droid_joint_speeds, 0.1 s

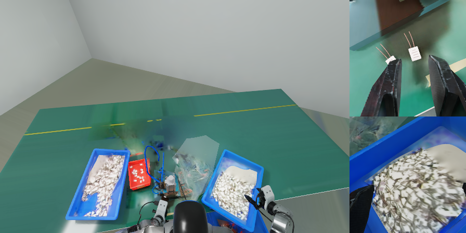R joints 29 -66 -57 1 40 41 71, 205 -366 217, 72 37 -59, 39 -91 -9, 82. L joints 7 69 -47 -53 -66 21 53, 149 114 33, 58 -19 -79, -28 -96 3, 22. Camera -49 69 1094, 67 -1 -74, 1 -100 2

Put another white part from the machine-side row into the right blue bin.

[0.00, 0.00, 0.00, 0.00, 0.00, 0.00, 0.00, 0.00, -0.05, -0.14, 0.00, 0.01, -0.21, 0.00, 0.33, 0.73]
